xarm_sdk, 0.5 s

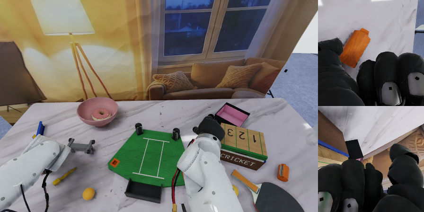R 531 -184 134, 61 20 -77, -35 94 -4, 43, tips -63 -105 192, -52 -159 205, -50 -116 104, -25 -109 113, -14 -106 107. L 421 483 40, -34 38 -86, 75 66 0, 48, tips -31 108 212, -16 159 215, -23 116 122, -2 110 119, 11 106 111. Camera 164 -9 619, 72 1 -69, 0 -100 -2
right.set_servo_cartesian([531.2, -184.2, 133.7, -176.8, 39.9, -157.3])
right.set_gripper_position(387)
right.move_thumb(-63.0, -104.6, 191.9)
right.move_index(-51.8, -158.8, 205.0)
right.move_middle(-49.9, -116.0, 103.8)
right.move_ring(-25.5, -108.8, 112.8)
right.move_little(-14.1, -106.5, 107.4)
left.set_servo_cartesian([420.9, 483.1, 40.0, -179.9, -30.4, 131.3])
left.set_gripper_position(429)
left.move_thumb(-31.3, 108.1, 212.5)
left.move_index(-15.9, 159.3, 214.9)
left.move_middle(-23.3, 116.4, 121.8)
left.move_ring(-2.4, 109.5, 119.3)
left.move_little(11.2, 106.1, 111.4)

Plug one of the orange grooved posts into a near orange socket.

right.set_servo_cartesian([531.2, -184.4, 133.7, -176.9, 39.9, -157.5])
right.set_gripper_position(415)
right.move_thumb(-62.9, -104.7, 191.8)
right.move_index(-51.6, -158.5, 204.9)
left.set_servo_cartesian([422.1, 483.1, 24.9, -180.2, -30.2, 131.0])
left.set_gripper_position(443)
left.move_index(-15.9, 159.2, 214.9)
